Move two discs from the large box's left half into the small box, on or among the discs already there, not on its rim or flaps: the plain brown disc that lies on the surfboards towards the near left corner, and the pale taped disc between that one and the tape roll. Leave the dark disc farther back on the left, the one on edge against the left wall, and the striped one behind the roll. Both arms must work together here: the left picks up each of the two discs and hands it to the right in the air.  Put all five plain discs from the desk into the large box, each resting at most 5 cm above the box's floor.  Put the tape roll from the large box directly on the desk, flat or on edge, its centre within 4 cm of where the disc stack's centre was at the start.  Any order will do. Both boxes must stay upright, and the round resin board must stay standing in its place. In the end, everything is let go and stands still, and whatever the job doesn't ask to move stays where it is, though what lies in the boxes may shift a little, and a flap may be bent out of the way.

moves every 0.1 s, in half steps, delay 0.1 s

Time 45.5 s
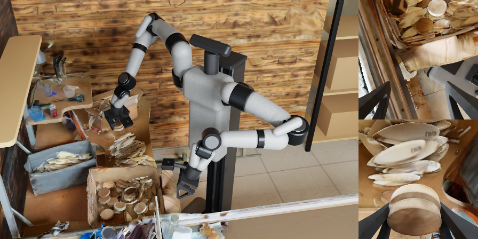C535 R426787648491599513423501436049e470677692 L500770525460592507514499599064e597707534

R514488364499478498490
R519496357500476497490
R521500356500474497490
R526504359502474496490
R522504363502476496490
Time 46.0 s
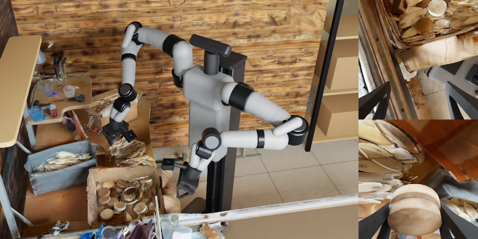C535 R429784613486599509438498422049e452682677 L500770525460592507514499599064e597707534

R517504364502478499490
R519504363500478497490
R522504363502476496490
R519504363503476497490
R519502360502474499490
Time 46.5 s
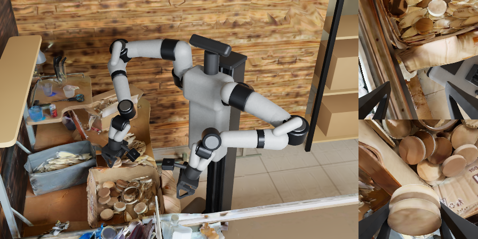C535 R432785578486599507454499411049e439691651 L500770525460592507514499599064e597707534

R519502360500474500490
R518500361502476499490
R517506367502476499490
R518508368502476499490
R519526394502482499490
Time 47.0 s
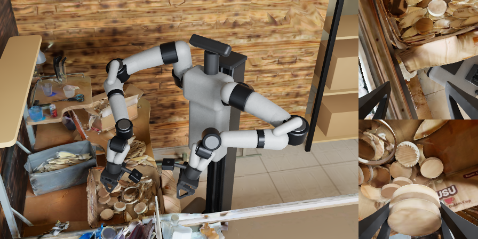C535 R435786543484599503474499403049e439701625 L500770525460592507514499599064e597707534

R517542414502486499490
R513566443504490499490
R508580462504492499490
R507588484e517564473
R502590496e514564486
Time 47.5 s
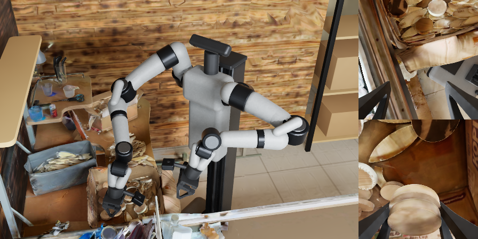C535 R437799526484599502485500401049e445713608 L500770525460592507514499599064e597707534

R499576506
R499560508
R498532501
R497512497
R496502498498500501514
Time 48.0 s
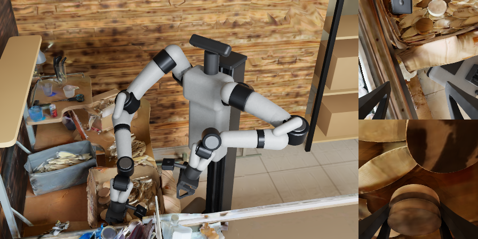C535 R438815526485599503485501401049e448724606 L500770525460592507514499599064e597707534

R493498501498502501514
R493496504500502500513
R492498506
R494498505
R494498505
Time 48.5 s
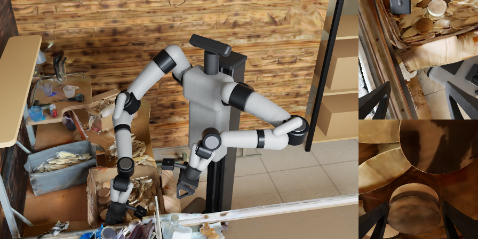C535 R438815525484599502485500401061e448724605 L500770525460592507514499599064e597707534

R494498505
R495498504
hold
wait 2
R500486500
R500474500
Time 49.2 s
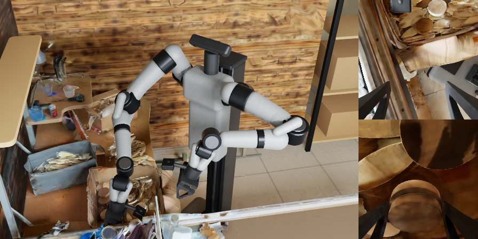C535 R437814525484599502485499401061e447723606 L500770525460592507514499599064e597707534

R498440501
R496412501
R492396512
R492398528501504504500
R489420559503510503500
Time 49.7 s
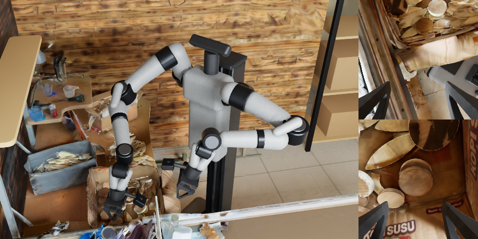C535 R439797526485599501485499401061e444714611 L500770525460592507514499599064e597707534

R490438579503512503500
R488466608505516503500
R488482627505518503500
R488492640504520505500
R486496644502522506500
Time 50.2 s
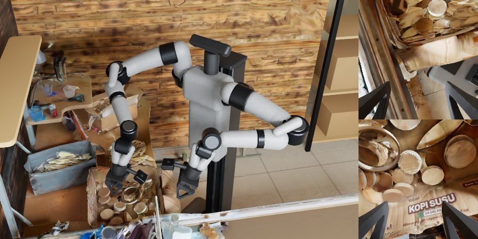C535 R439786546484599505476501403061e438702626 L500770525460592507514499599064e597707534

R488496645504522505500
R490496645503520503500
R489496644501522504500
R490496645501522504500
R490496645504522505500
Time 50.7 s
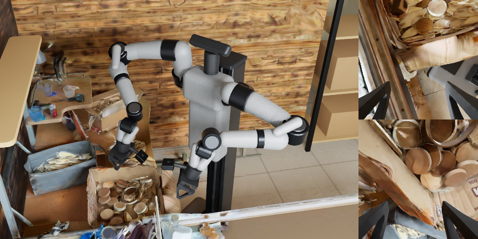C535 R438786585482598510459501409061e439691653 L500770525460592507514499599064e597707534

R492496644504522505500
R491494643502522506500
R489494641501522507500
R489494641499522506500
R491494643499520506500
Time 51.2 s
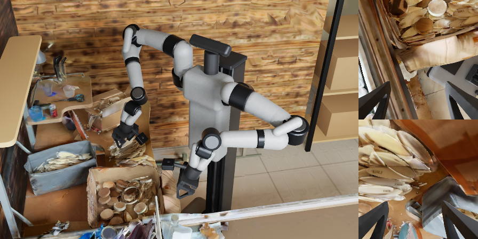C535 R438786621482597516443503418061e454682678 L500770525460592507514499599064e597707534

R491492643501520507500
R492492641502522506500
R489500634501520504500
R485510632501520504500
R478528622504518505500
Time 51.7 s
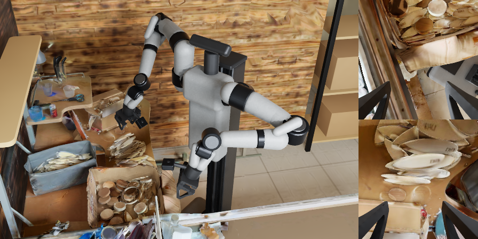C535 R437786654482596520431502428061e480678698 L500770525460592507514499599064e597707534

R476538606503512503500
R469554585e451486475
R467566574502504499500e414488459
R472566554
R479560538
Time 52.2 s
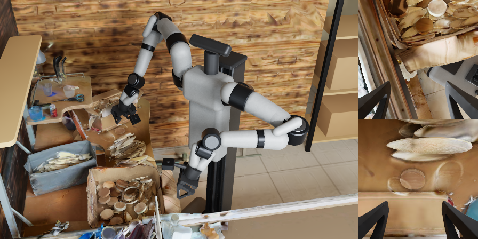C535 R428797677479595522425499434061e478676696 L500770525460592507514499599064e597707534

R485542523
R494528515
R501514507
R505508506
R505504503
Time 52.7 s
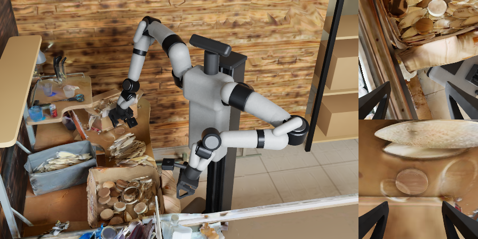C535 R424804681480595522426500433061e468679692 L500770525460592507514499599064e597707534

R504504505
R504504505
R504504505
R505502503
hold
hold
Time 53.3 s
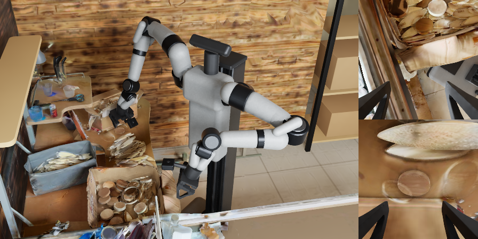C535 R425805681480595522426501433061e467679691 L500770525460592507514499599064e597707534

hold
R498502501
R500508503
R499518506
R499526506499500498500
R498532507
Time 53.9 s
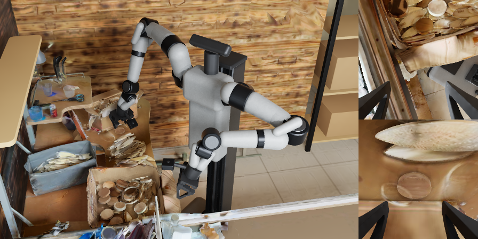C535 R424807682481596522425500433061e465680690 L500770525460592507514499599064e597707534

R498534507
R497532505
R495526504
R494516502
R493510498
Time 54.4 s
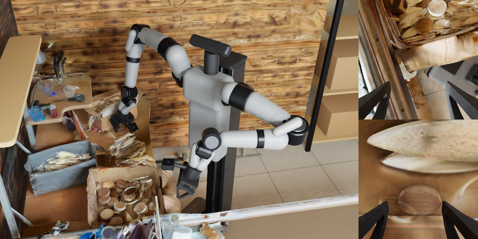C535 R424815684482596522425501433061e457684685 L500770525460592507514499599064e597707534

R495504497
R496500495
R495498497498502501494
R495498497498502501494
R496498495498500501488
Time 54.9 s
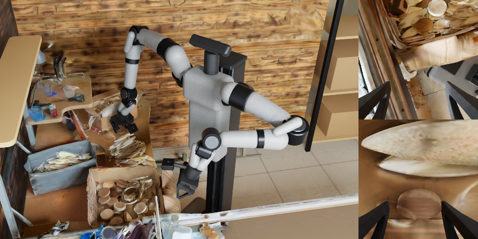C535 R424816684482596522425501434058e456685684 L500770525460592507514499599064e597707534

R497498497500500500488
R497498497500500500488
R497498497500500500488
R499498498500500500494
R502498499500500500494
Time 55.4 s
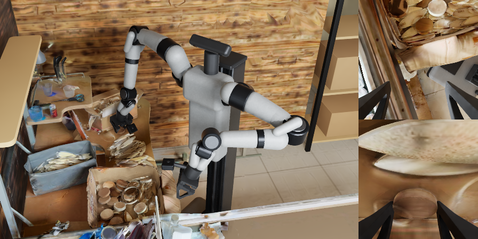C535 R423816684481596522425500434049e456685684 L500770525460592507514499599064e597707534

R500498500500500500494
R498498501500500500504
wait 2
R502492499
R503484497
R508464491
R511448485
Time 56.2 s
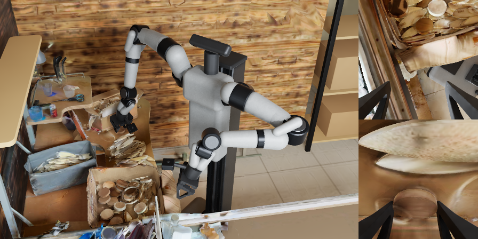C535 R424814683482596522425501434049e458684685 L500770525460592507514499599064e597707534

R524428475
R529414466
R536408449498500504500e596454538
R535410445e587458524
R537428438503496500500
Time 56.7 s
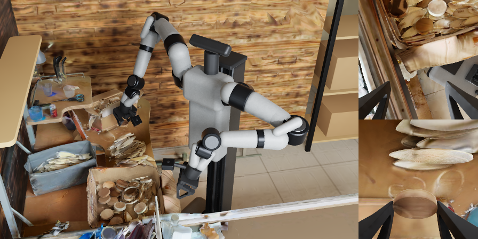C535 R430798674482596520426500433049e476676695 L500770525460592507514499599064e597707534

R541446430503494497500
R511458400498486501500
R500468383498482501500
R494486370500478500500
R494496357497474500500
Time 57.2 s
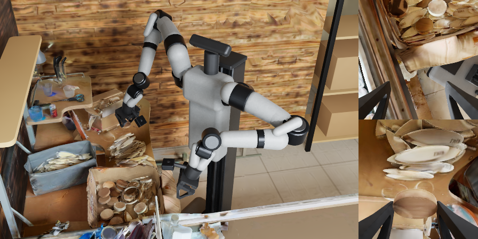C535 R436785650480596520433501426049e477674694 L500770525460592507514499599064e597707534

R493502353497472497500
R502506358499474493500
R499506358499474496500
R496508363500474497500
R499508361499474496500e429528395
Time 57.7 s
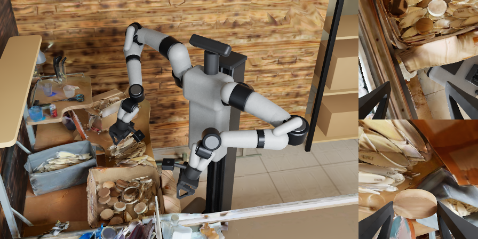C535 R432784615476596513451500413049e452684679 L500770525460592507514499599064e597707534

R499506361499474496500e444524391
R494496355499472498500
R492492346497472500500
R498504359500474497500
R500510365500474497500
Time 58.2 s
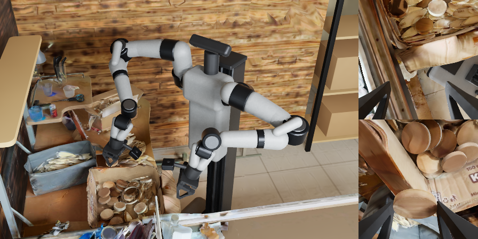C535 R429784580476597507471500404049e439692654 L500770525460592507514499599064e597707534

R500510365500474497500
R497508365499474498500
R501522382500478497500
R503536399500482497500
R505560428500486497500
